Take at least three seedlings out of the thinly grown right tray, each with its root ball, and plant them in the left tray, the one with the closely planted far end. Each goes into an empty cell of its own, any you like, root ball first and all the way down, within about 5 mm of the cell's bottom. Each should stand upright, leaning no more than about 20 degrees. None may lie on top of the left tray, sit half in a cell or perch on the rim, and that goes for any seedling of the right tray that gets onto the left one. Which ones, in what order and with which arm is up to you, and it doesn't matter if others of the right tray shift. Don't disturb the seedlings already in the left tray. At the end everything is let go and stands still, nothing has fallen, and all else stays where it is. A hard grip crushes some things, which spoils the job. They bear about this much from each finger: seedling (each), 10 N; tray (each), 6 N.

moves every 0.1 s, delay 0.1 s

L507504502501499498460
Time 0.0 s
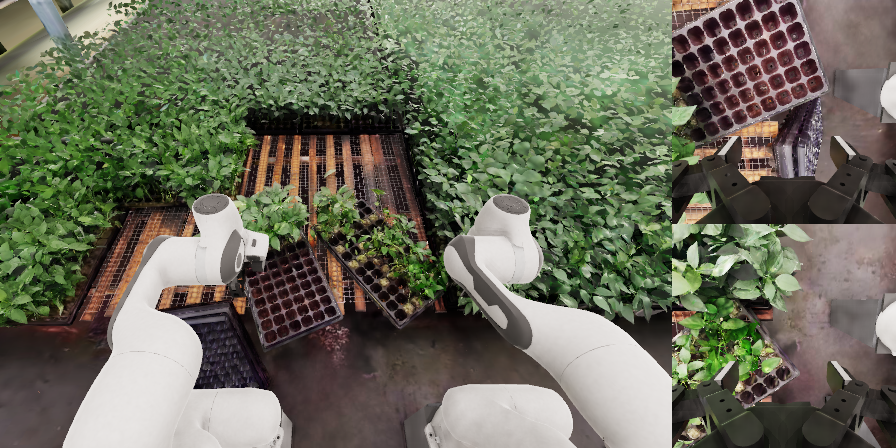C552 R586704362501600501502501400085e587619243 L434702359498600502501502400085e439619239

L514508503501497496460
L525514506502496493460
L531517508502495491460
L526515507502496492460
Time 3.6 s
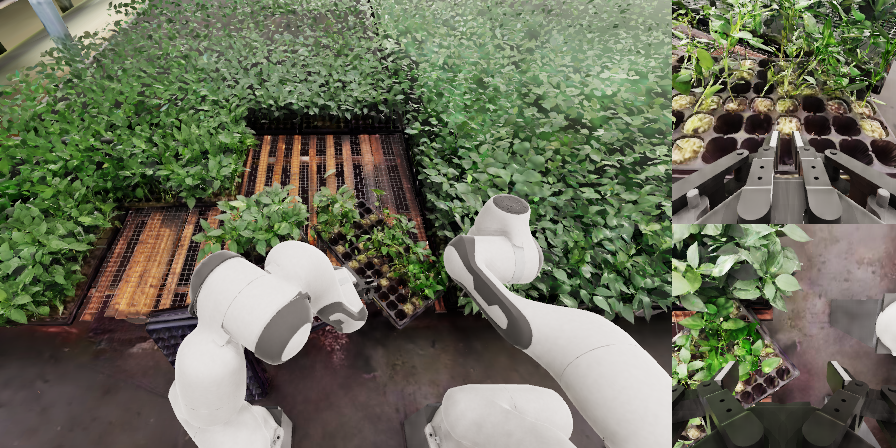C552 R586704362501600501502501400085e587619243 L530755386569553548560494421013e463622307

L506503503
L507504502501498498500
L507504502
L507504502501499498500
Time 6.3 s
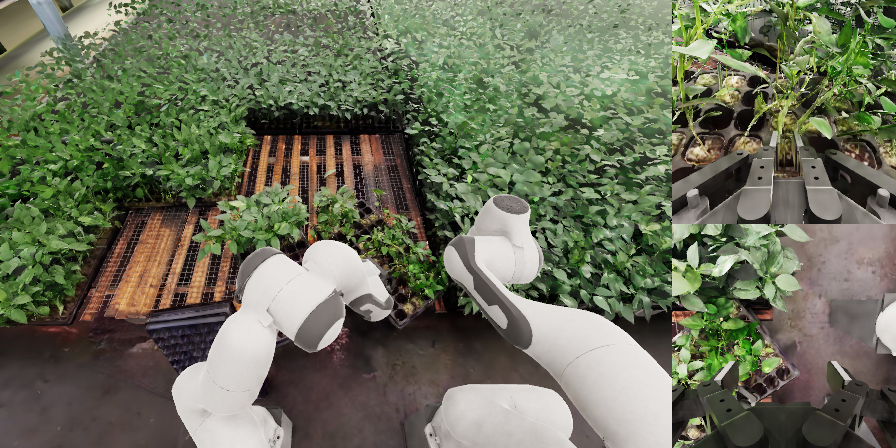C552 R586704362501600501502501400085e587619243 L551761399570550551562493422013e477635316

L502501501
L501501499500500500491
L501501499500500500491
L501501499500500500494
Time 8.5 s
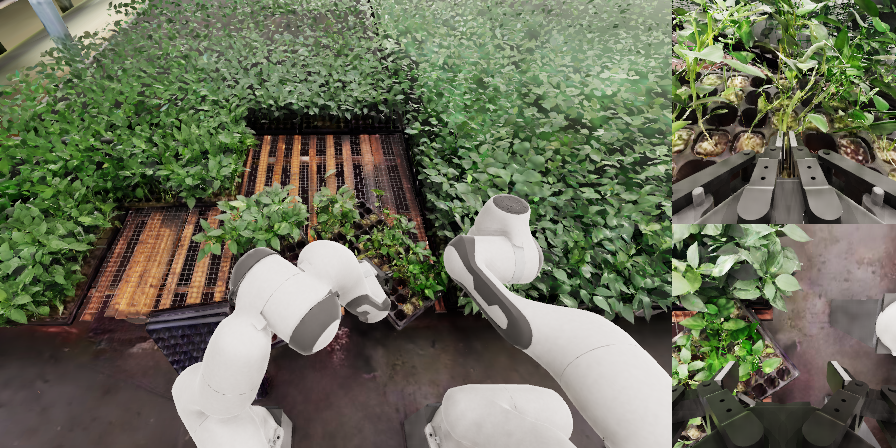C552 R586704362501600501502501400085e587619243 L548758397570550551562493422004e474631314

L498471500
L498465500
L498463499
L486472491
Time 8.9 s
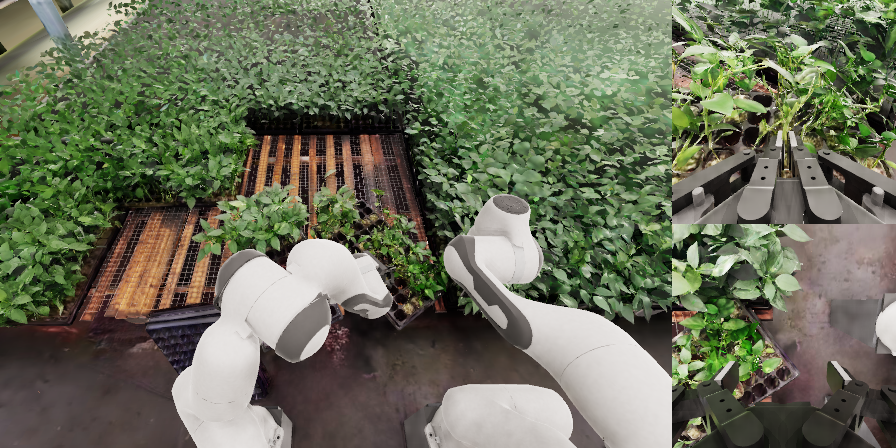C552 R586704362501600501502501400085e587619243 L548746397570549552562493422004e470626309

L474482482
L477493484
L478495488
L476498488
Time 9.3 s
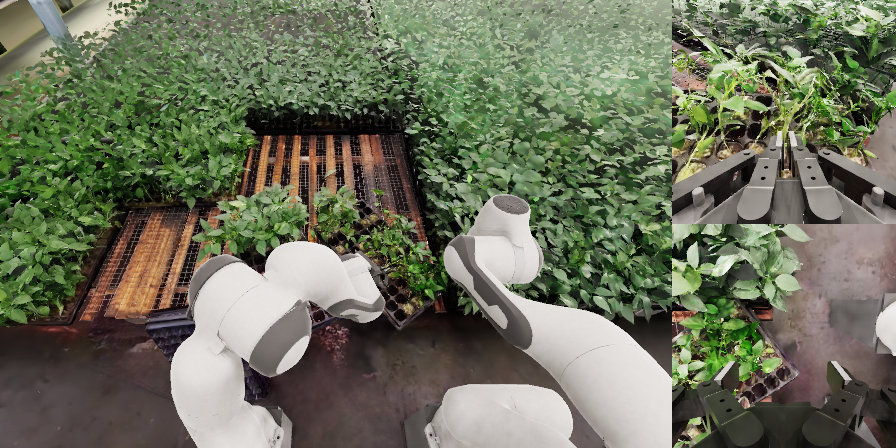C552 R586704362501600501502501400085e587619243 L541740391570550551562492422004e462620303

L468498482
L464495490
L464497500
L465499505
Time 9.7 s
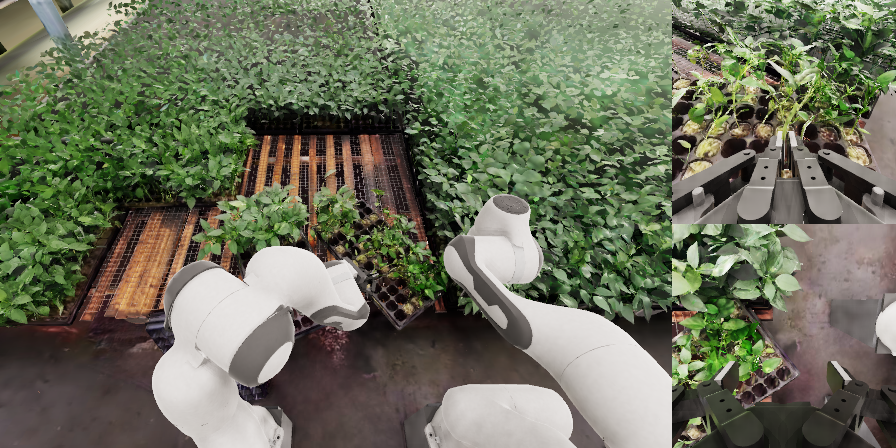C552 R586704362501600501502501400085e587619243 L529740386570550551562493422004e456617299

L468499509
L469498515
L469499520
L469500519
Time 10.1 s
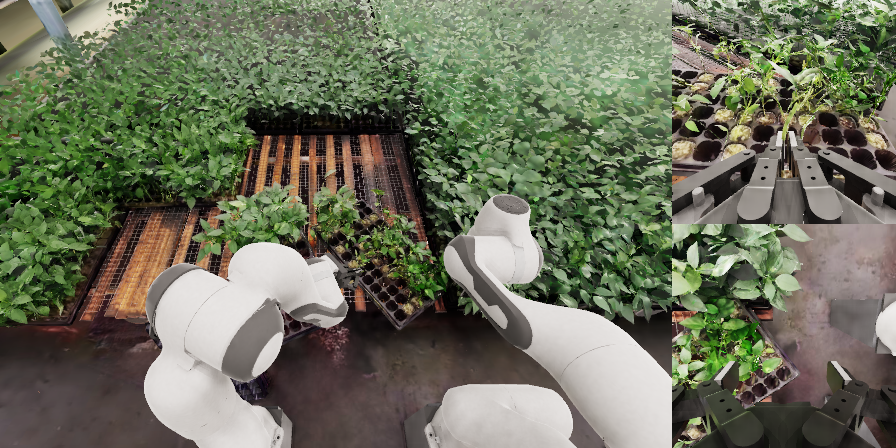C552 R586704362501600501502501400085e587619243 L513741392570550552563493422004e452616299

L471500517
L471499519
L470500520
L470501520
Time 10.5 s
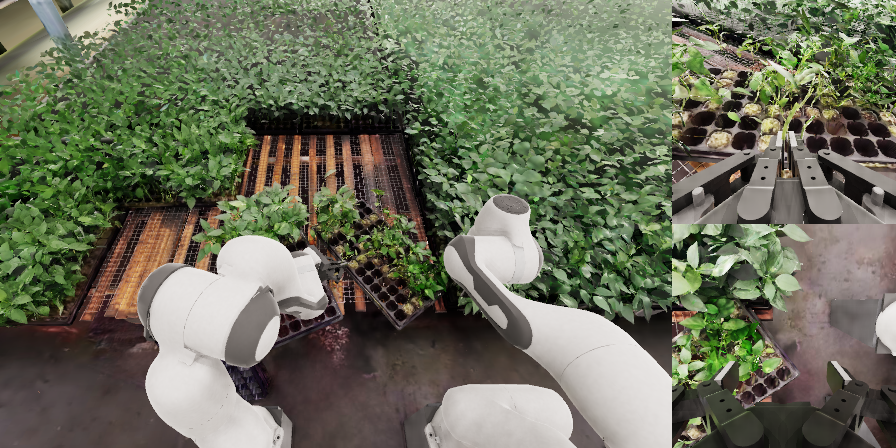C552 R586704362501600501502501400085e587619243 L503741398570550552563493422004e449616301

L470500519
L470500519
L471500519
L472500519
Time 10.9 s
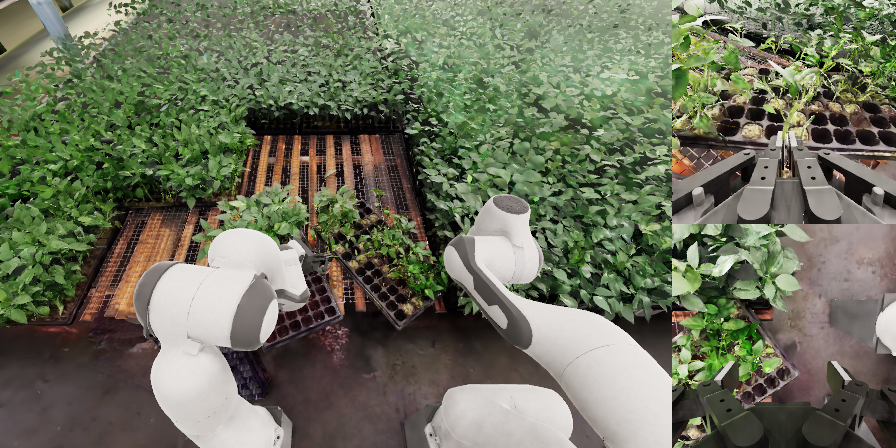C552 R586704362501600501502501400085e587619243 L490742405570550552563493422004e448617305

L483499511
L487499508
L487500508
L482499511
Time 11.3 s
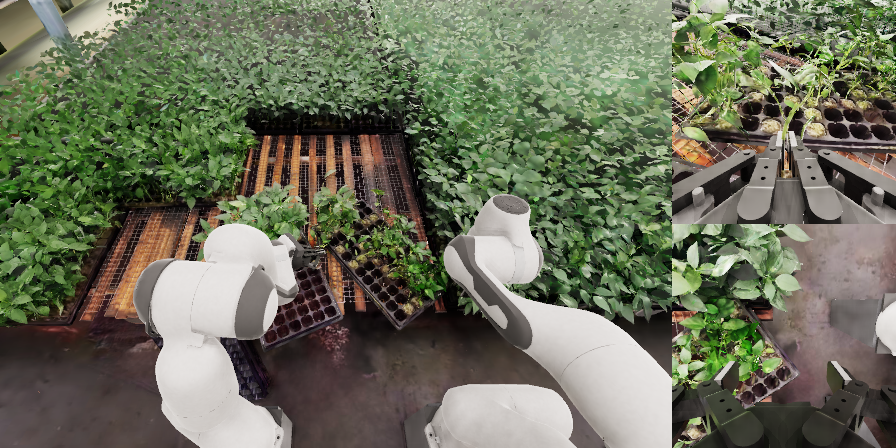C552 R586704362501600501502501400085e587619243 L483742410570550551562493422004e447619308

L485499509
L491499506
L494499504
L493499504
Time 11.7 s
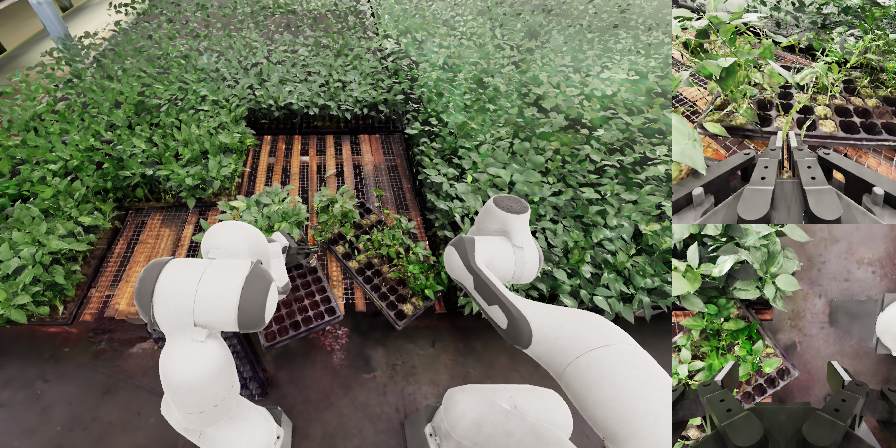C552 R586704362501600501502501400085e587619243 L478742413570550551562493422004e446619310

L492498504
L492498505
L492499505
L493499504
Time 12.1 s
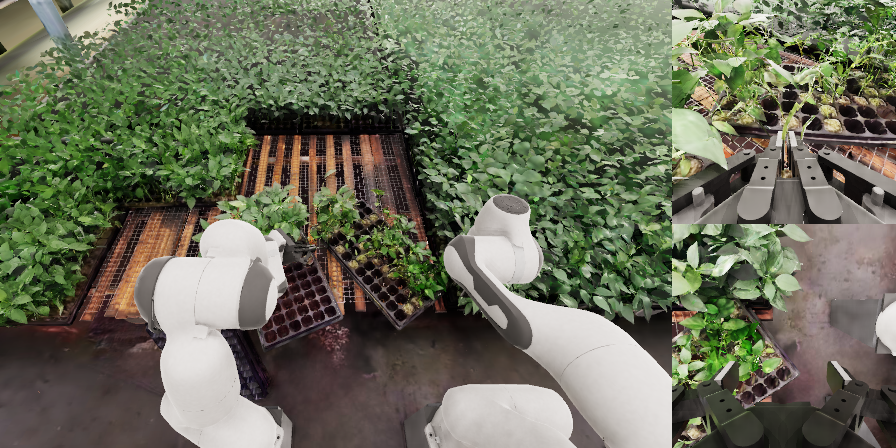C552 R586704362501600501502501400085e587619243 L476742414570550551562493422004e446620311

L495499502
L498498501
hold
hold
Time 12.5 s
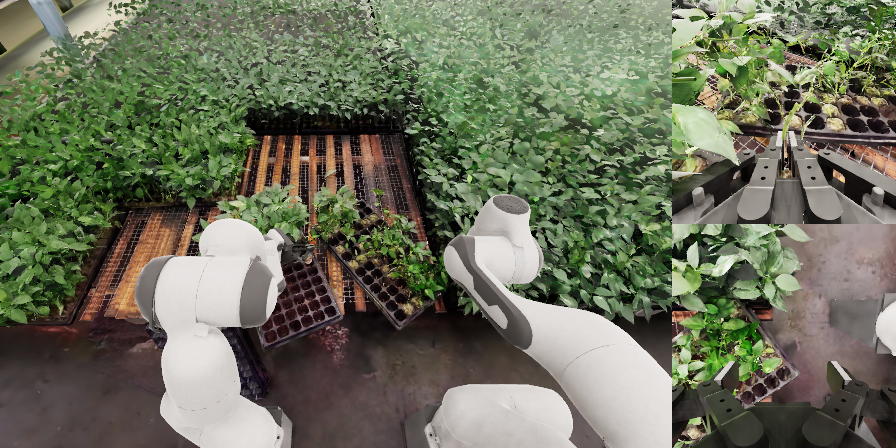C552 R586704362501600501502501400085e587619243 L475742415570550551562493422004e445620311

L498499500
L498499500
hold
hold
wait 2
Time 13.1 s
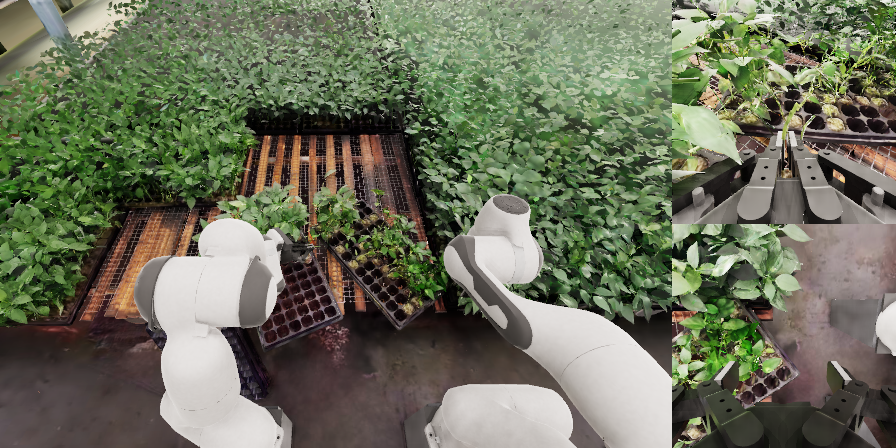C552 R586704362501600501502501400085e587619243 L474742415570549551562493422004e446620312

hold
L500506500
L500512500
L501520501
L501521502
L501513503
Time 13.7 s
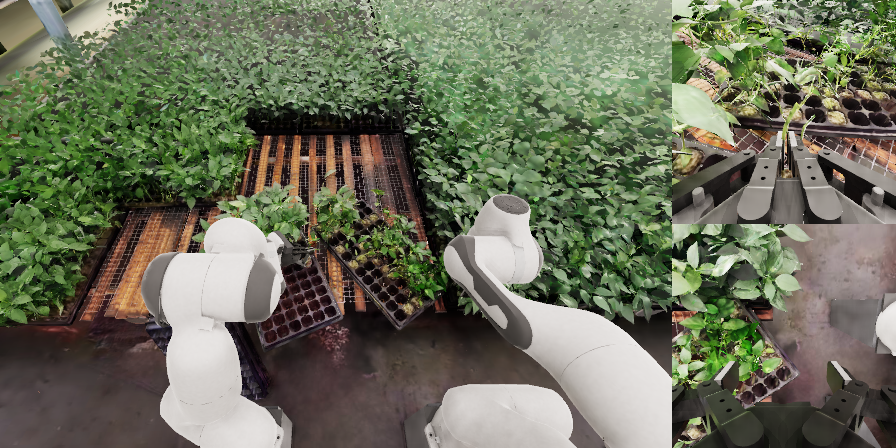C552 R586704362501600501502501400085e587619243 L475748415570550551562492422004e446622315

L501509503
L501509503
L501509502
L502509502
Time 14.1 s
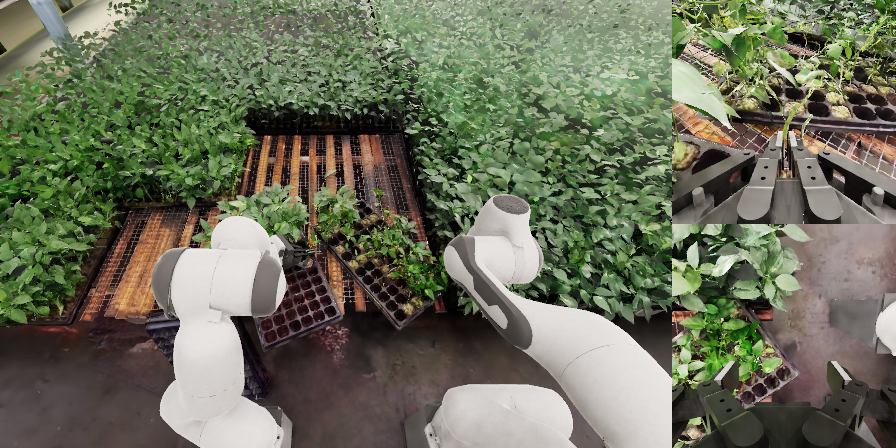C552 R586704362501600501502501400085e587619243 L475752415570549551562492422004e448624318

L502508501
L502510501
L502509501
L501508500
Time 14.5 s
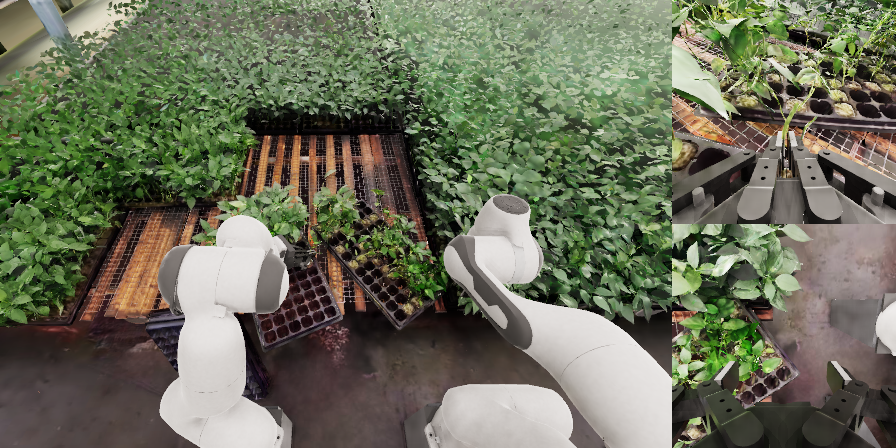C552 R586704362501600501502501400085e587619243 L476754416570549551562492422004e449626320

L501509500
L501511500
L500510500
L499508499
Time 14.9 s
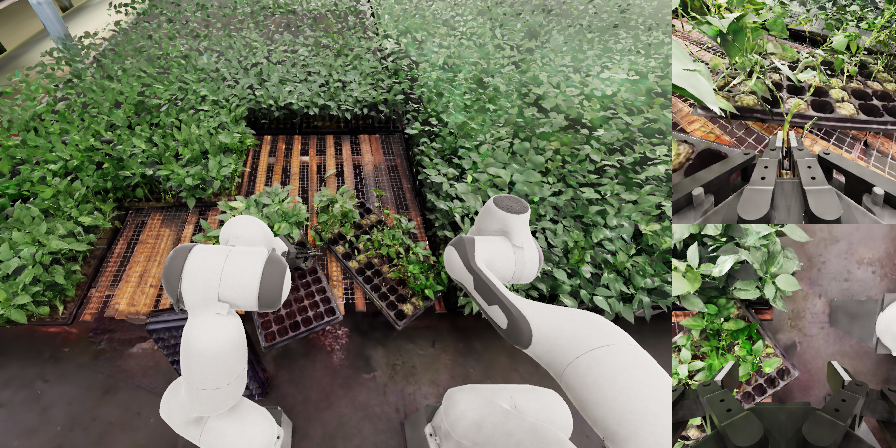C552 R586704362501600501502501400085e587619243 L476756417571549551562492422004e450627322

L498505498
L498505498
L498504498
L498504498
L498504499
L499503499
L499503499
L499503499499500501514
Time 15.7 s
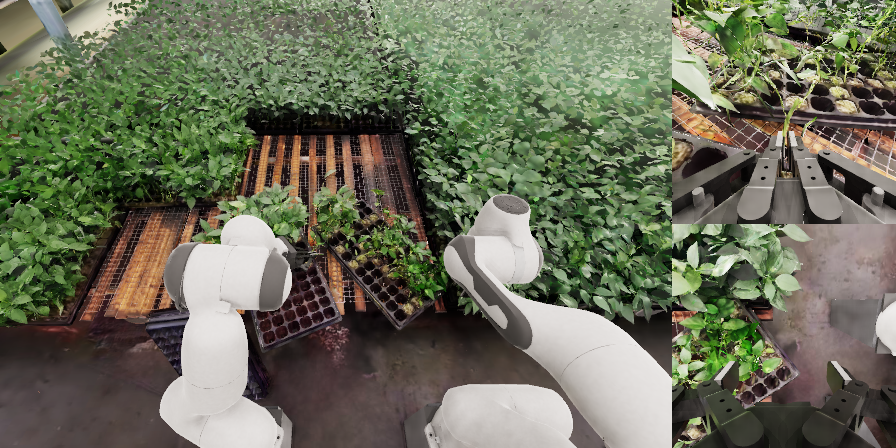C552 R586704362501600501502501400085e587619243 L476756417570549551562492422004e450628322

L499503499499500501510
L500500500500500500506
L502496503
L500497502
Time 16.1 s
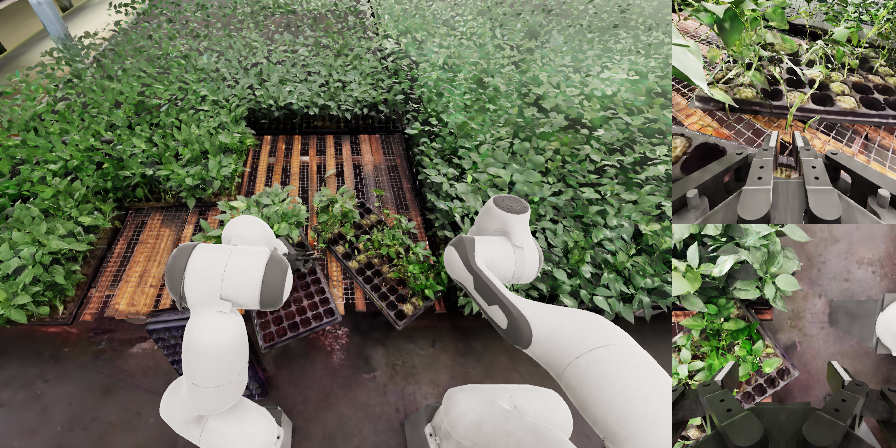C552 R586704362501600501502501400085e587619243 L476758416570550551562492422014e450628323

L500499500
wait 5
L495497497
L490493493
L482487486
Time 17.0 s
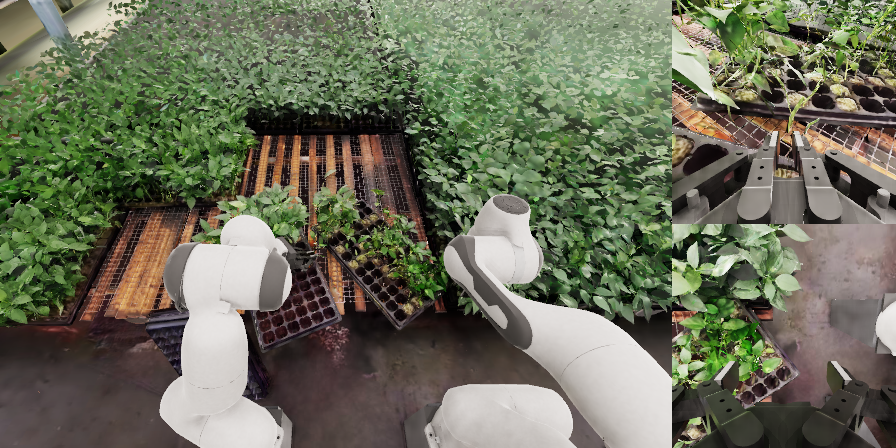C552 R586704362501600501502501400085e587619243 L475756416570550551563492422014e449627321

L479483482
L489484474
L502487468
L507495477
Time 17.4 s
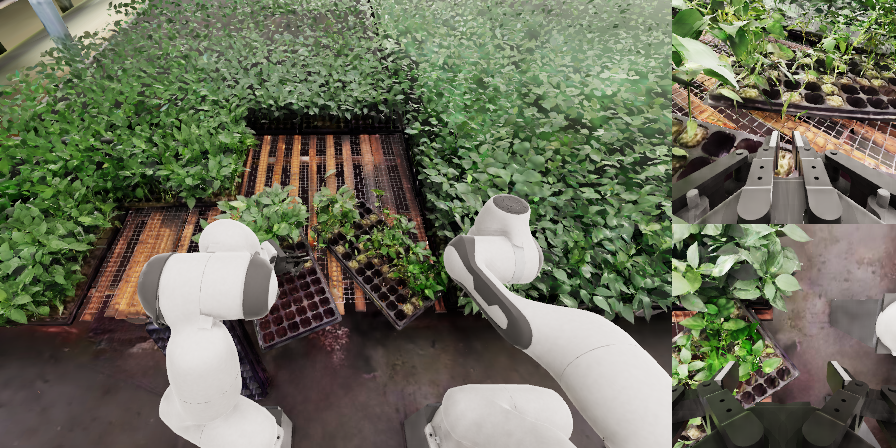C552 R586704362501600501502501400085e587619243 L470750405570549551562492422014e445621313

L516498488
L526501493
L533502489
L531501493
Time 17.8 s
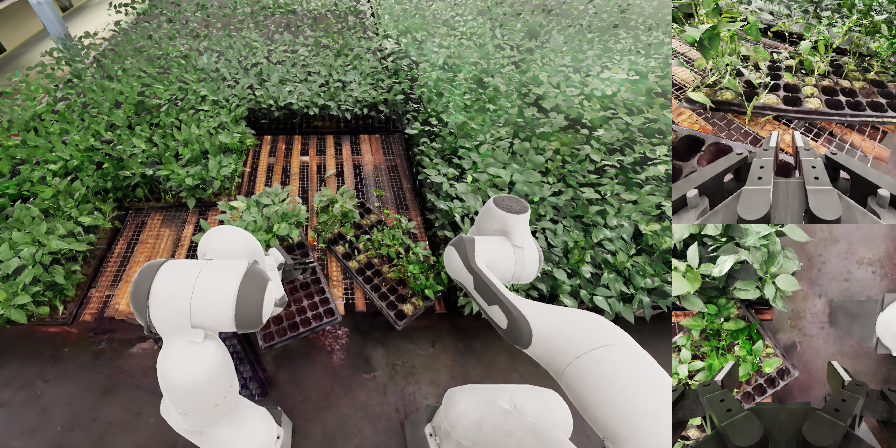C552 R586704362501600501502501400085e587619243 L480750400570550551562492422014e446619309

L530501499500498500500
L532503500
L535505500
L532504502
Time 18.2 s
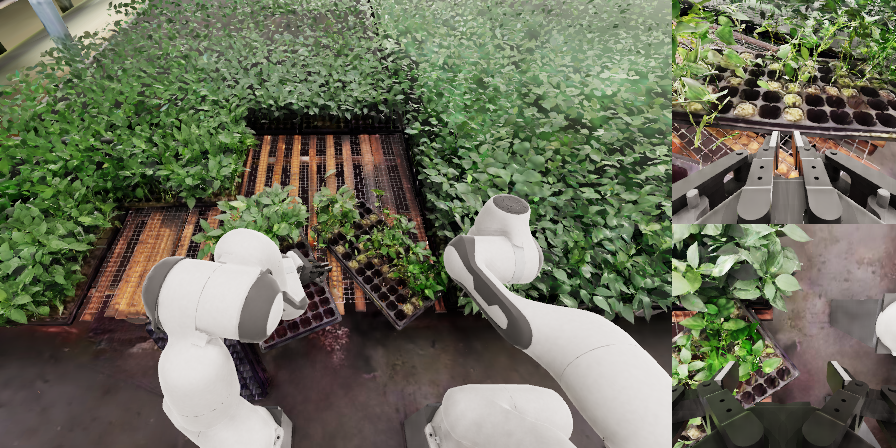C552 R586704362501600501502501400085e587619243 L492750399570550551563491423014e450619308

L531504502
L533505500499499500500
L534504501
L532504502
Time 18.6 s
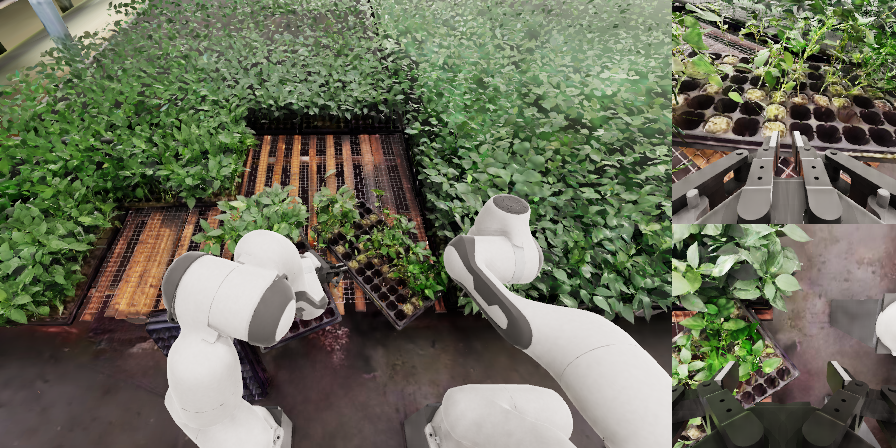C552 R586704362501600501502501400085e587619243 L505751399570550552563491423014e455621309

L532504502
L532504502
L531504501500499500500
L519504501
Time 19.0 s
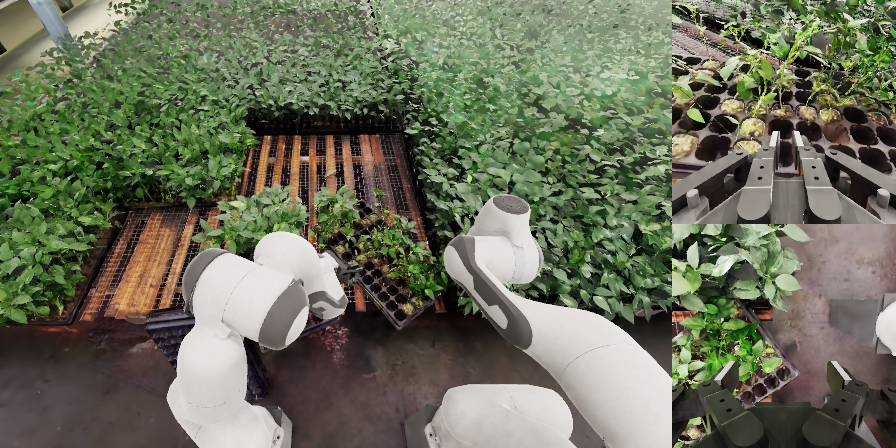C552 R586704362501600501502501400085e587619243 L519752399570550552564490423014e460623311

L513503502
L513502502
L518502501
L515503501
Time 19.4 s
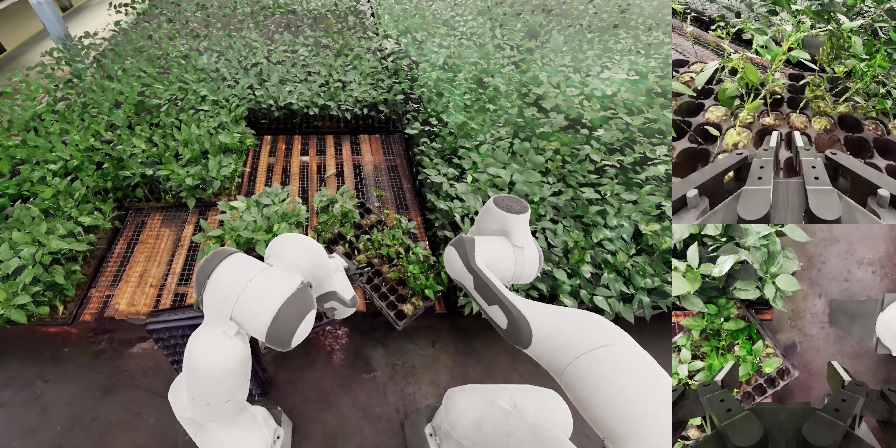C552 R586704362501600501502501400085e587619243 L527753399569550552564490424014e464625312

L509502502
L505501502
L507501501
L508501501500499500500
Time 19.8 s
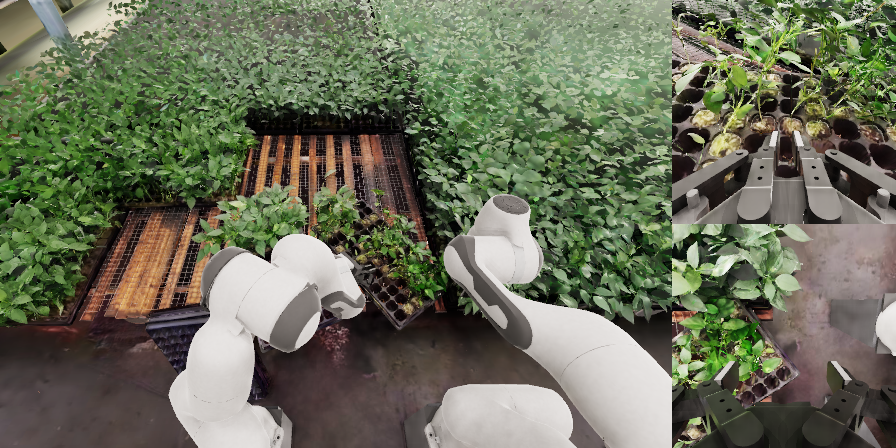C552 R586704362501600501502501400085e587619243 L530753400569550552564490424014e466626312

L508502502
L508503501
L505502501
L502501501
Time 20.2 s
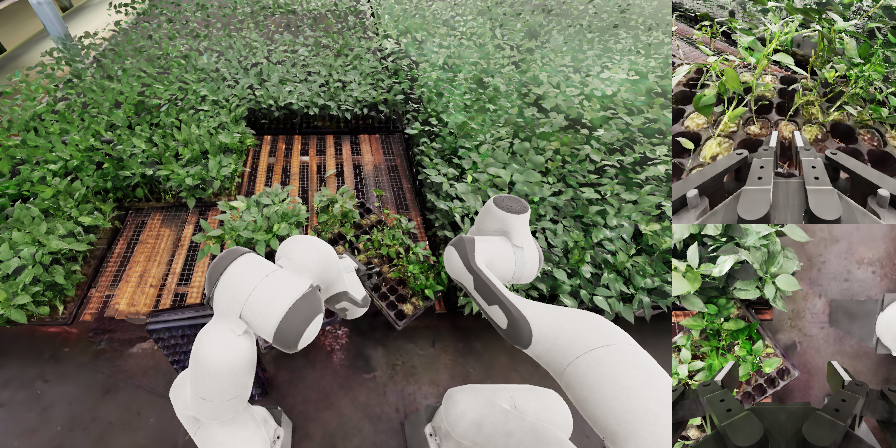C552 R586704362501600501502501400085e587619243 L533754400569550553565490424014e467627312

hold
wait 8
L507500506
L513500511
L522500517
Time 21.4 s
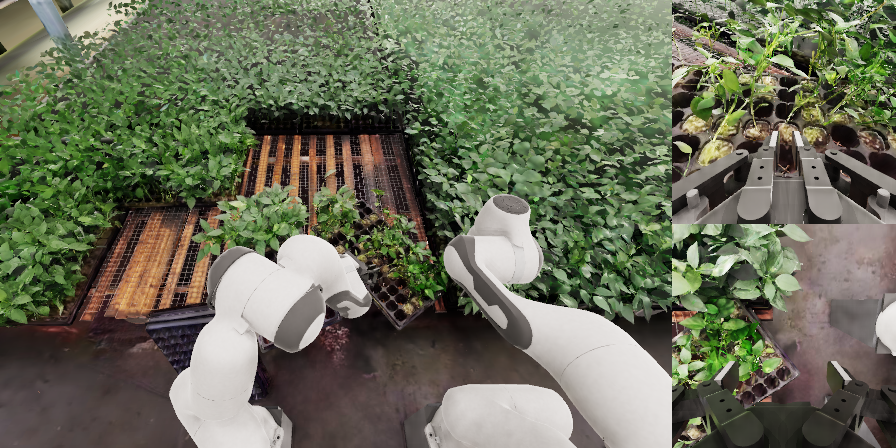C552 R586704362501600501502501400085e587619243 L534754401569549553565491424014e468628313

L524501518
L516500512
L512502510
L511502508
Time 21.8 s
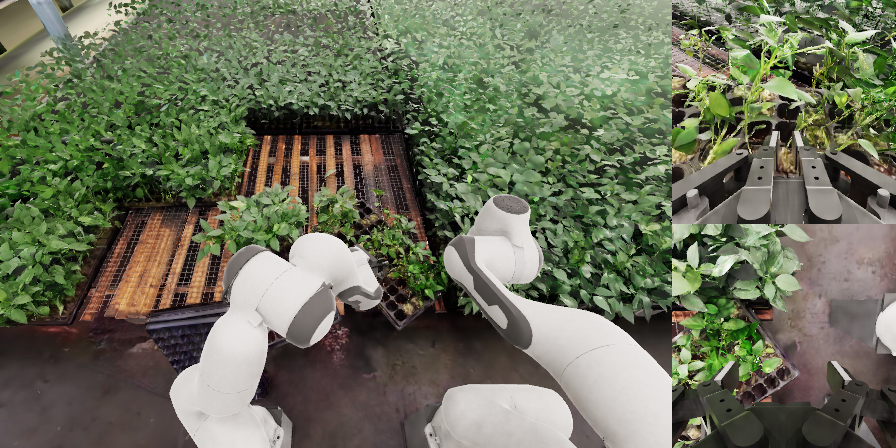C552 R586704362501600501502501400085e587619243 L542754408569550553565491425014e472632316

L512502509
L510505506
L507504504
L507504504
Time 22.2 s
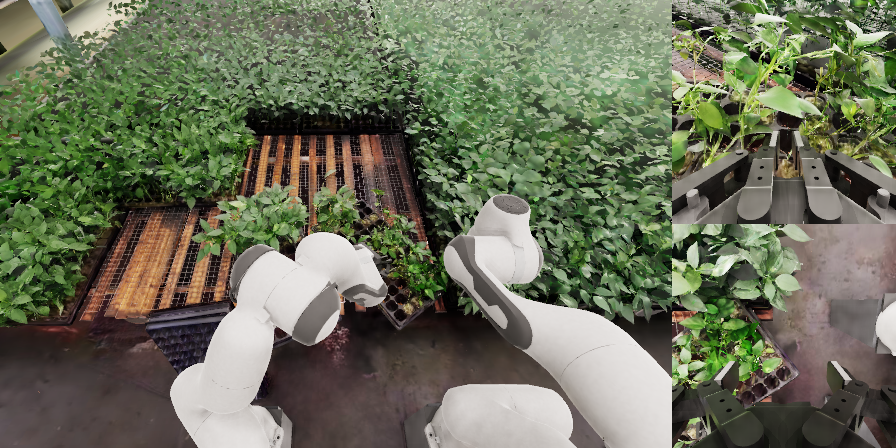C552 R586704362501600501502501400085e587619243 L546755411569550553565491425014e474635318

L506503503
L505503502
L505503503
L506503503
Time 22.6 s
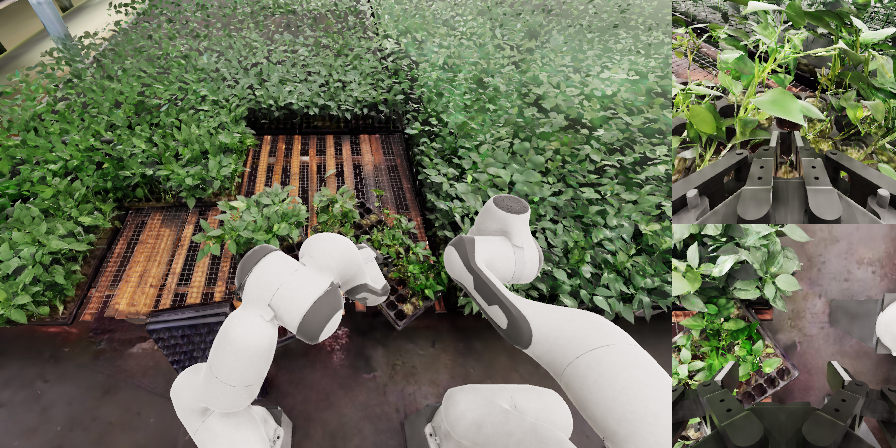C552 R586704362501600501502501400085e587619243 L548757412569550553565490425014e476637320

L506503503
L503502501
hold
L500500500499500500490
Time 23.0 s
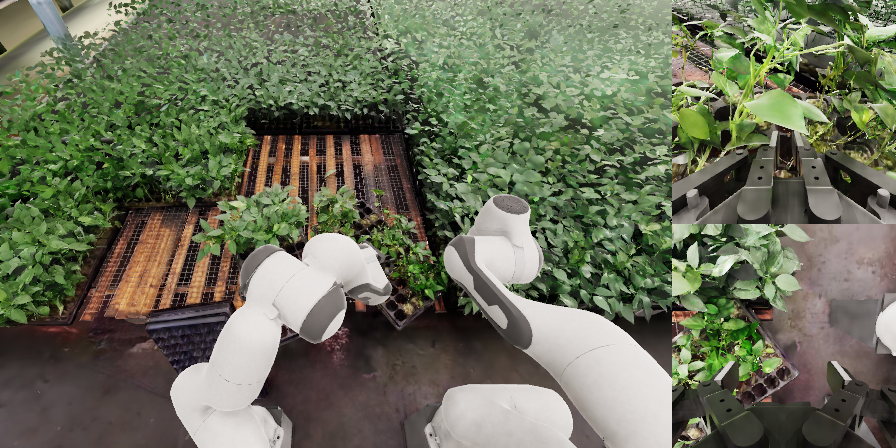C552 R586704362501600501502501400085e587619243 L549758413569550553565490424014e477638321

L500499500499500500490
L501499500500500500494
hold
hold
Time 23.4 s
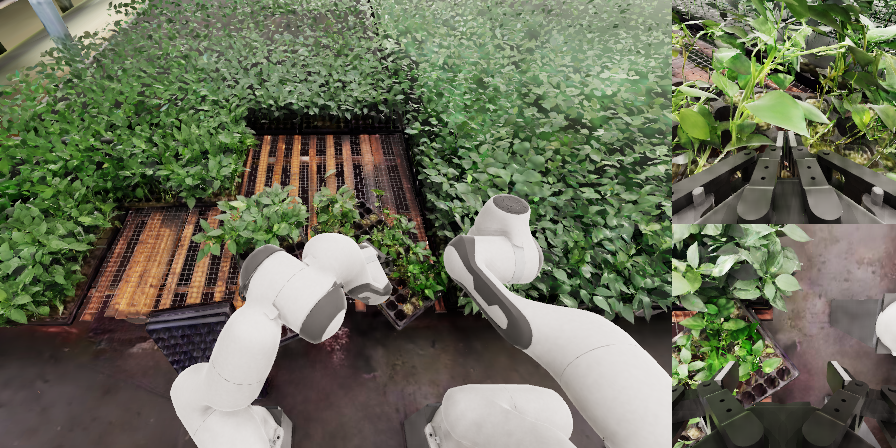C552 R586704362501600501502501400085e587619243 L549758414569550553565490425004e477638320

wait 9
L496497497
L492495494
L492499494
L494505495
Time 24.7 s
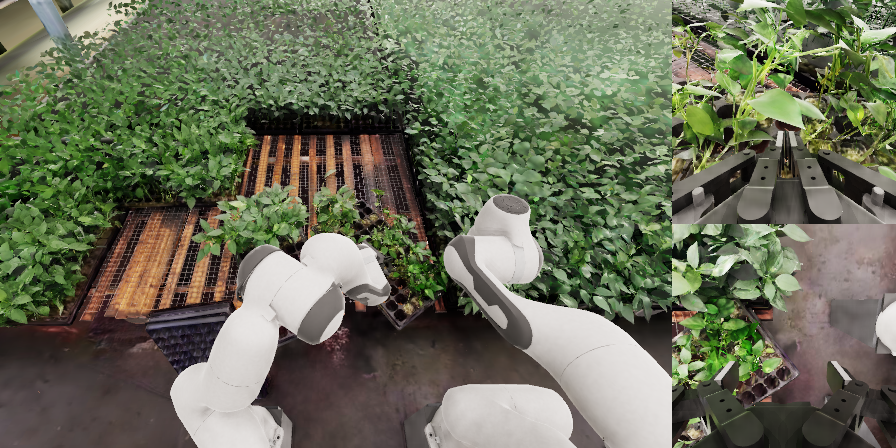C552 R586704362501600501502501400085e587619243 L548756412569550553565490425004e476637320

L497510496
L496510496
L498501499
L499494500
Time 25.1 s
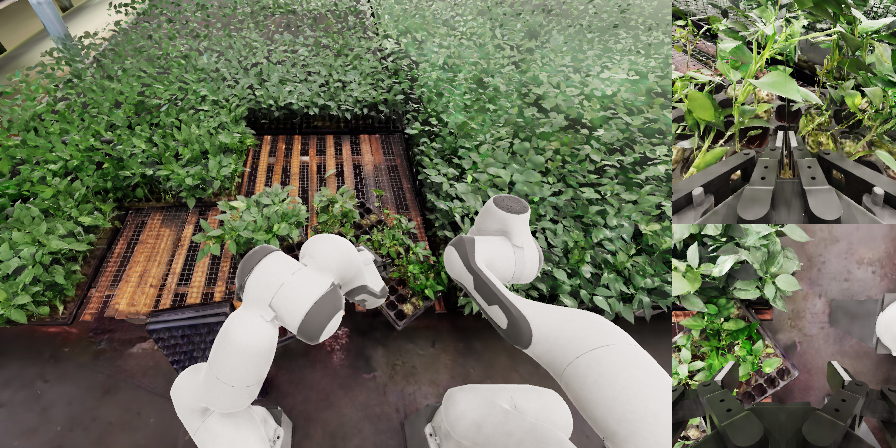C552 R586704362501600501502501400085e587619243 L546758411569549553565490425004e475636319

L500484500
L501475499
L500469498
L499467498
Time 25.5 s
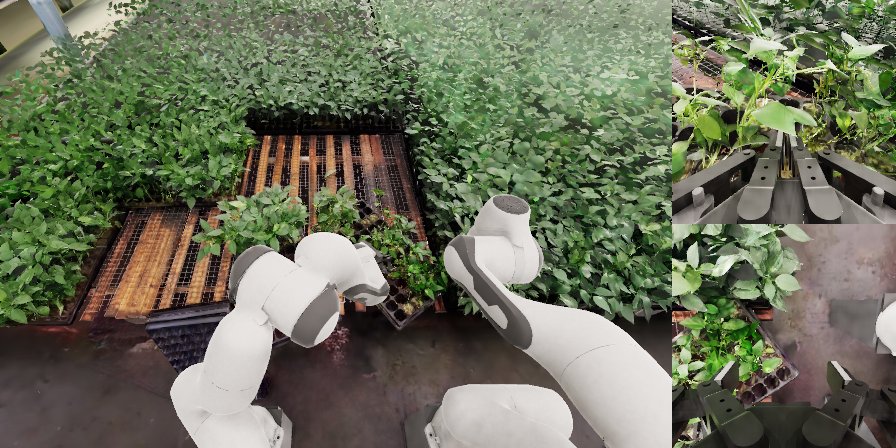C552 R586704362501600501502501400085e587619243 L547751411569549553565490425004e473633316

L489473491
L479481483
L471494477
L471498478
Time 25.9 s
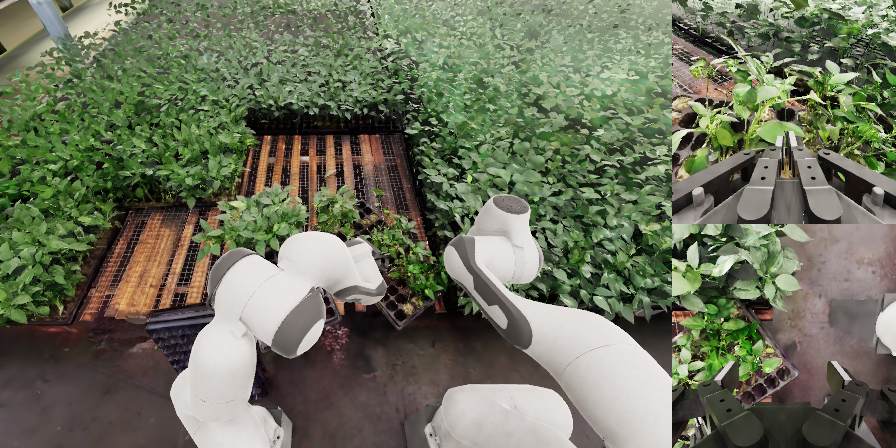C552 R586704362501600501502501400085e587619243 L541741406568550553565490425004e467625310

L474501481
L472500484
L469498487
L468500488
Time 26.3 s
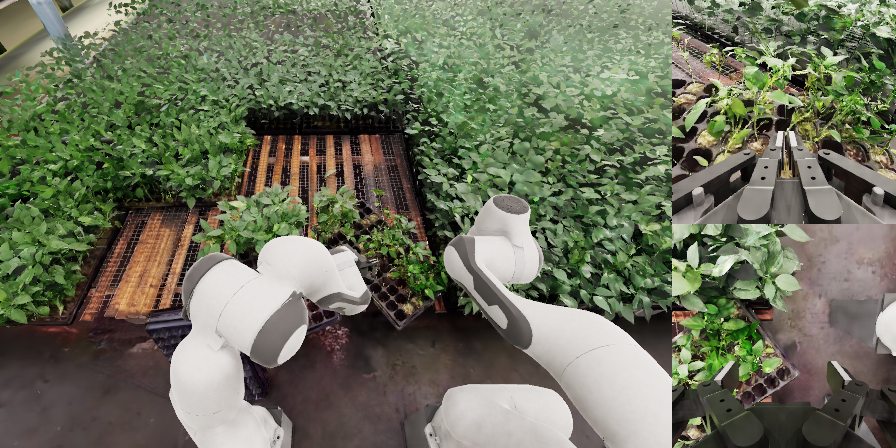C552 R586704362501600501502501400085e587619243 L529741398568550553565490425004e460620305

L467501492
L467501497
L467500500
L467500498
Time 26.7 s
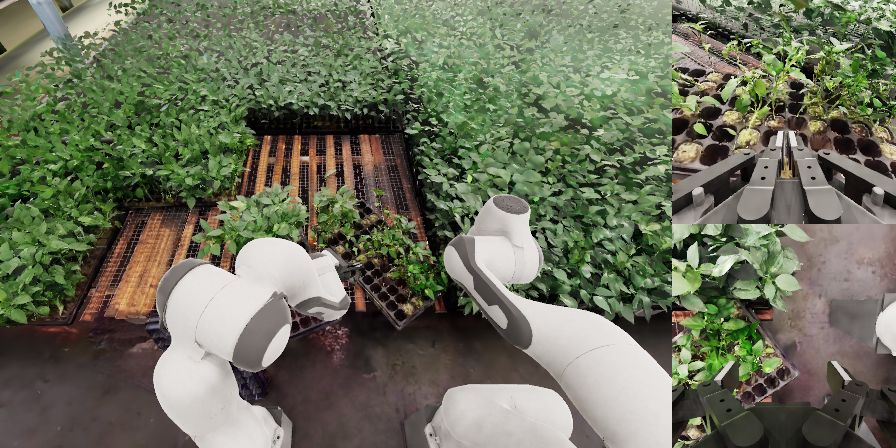C552 R586704362501600501502501400085e587619243 L515741395568550553566490425004e454617301

L467501498
L467501500
L466501500
L467501499
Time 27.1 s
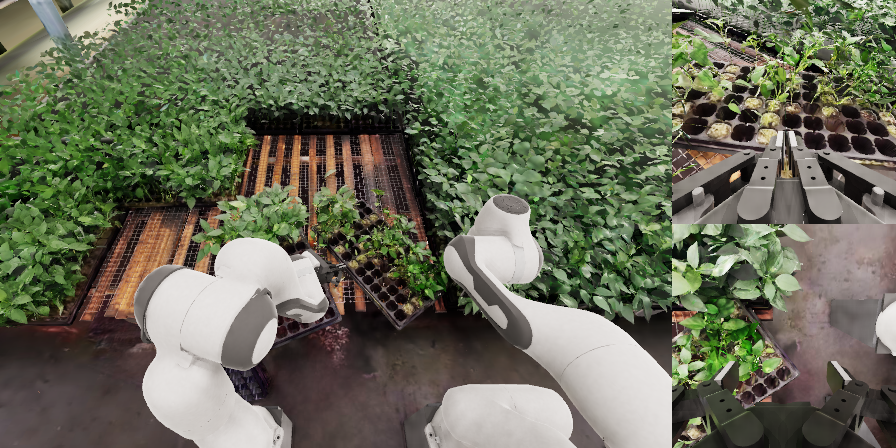C552 R586704362501600501502501400085e587619243 L501742395568550553566490425004e448616300

L468500499
L482499500
L487500500
L487501500
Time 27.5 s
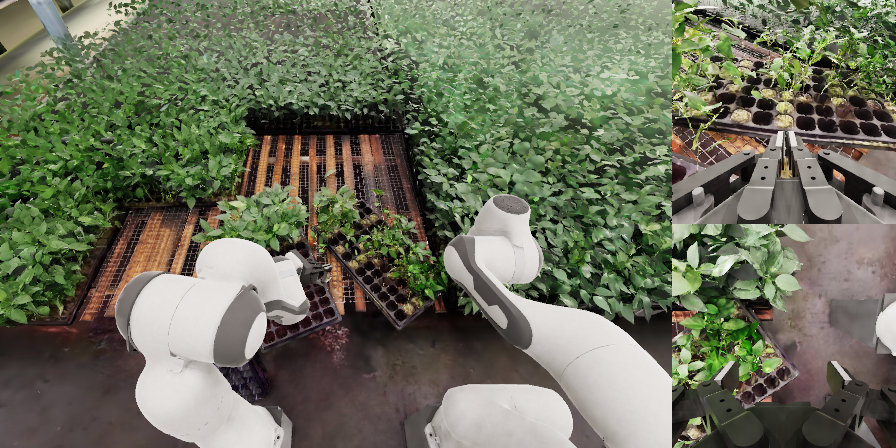C552 R586704362501600501502501400085e587619243 L491742394569549553565490425004e444615298

L482501500
L485499500
L490499500
L493500500
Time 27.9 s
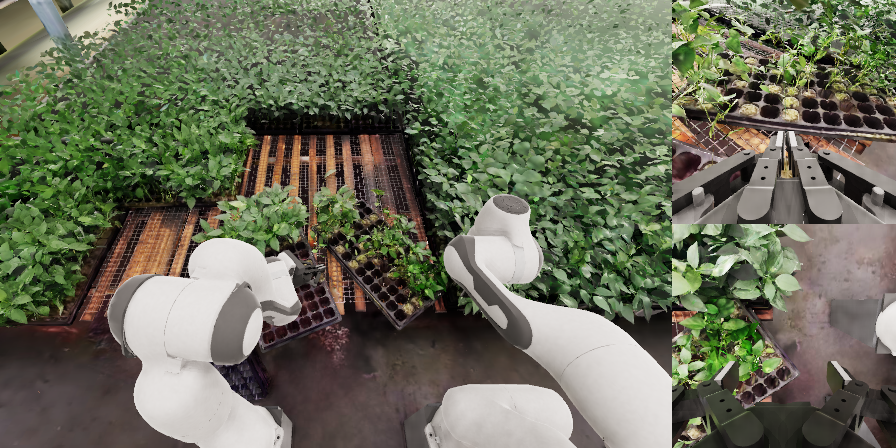C552 R586704362501600501502501400085e587619243 L485742394569550553565490425004e443614298

L493500500
L494500500
L492500501
L492500500
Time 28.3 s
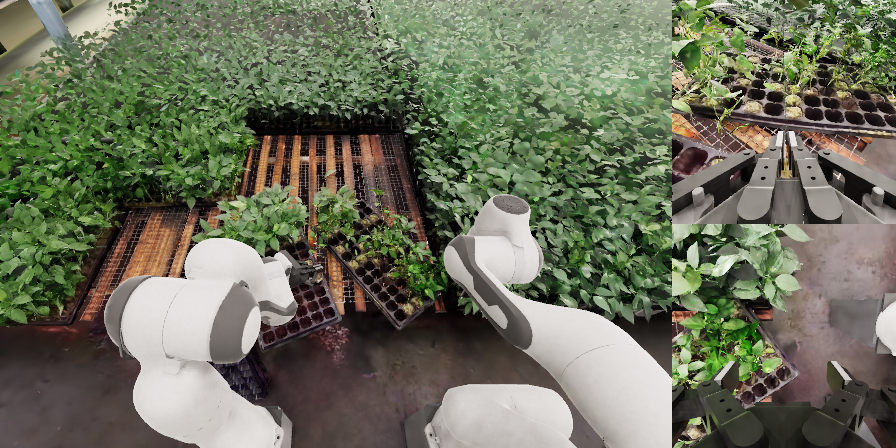C552 R586704362501600501502501400085e587619243 L482743394569550553565490425004e442614298

L494500500
L497499500
hold
hold
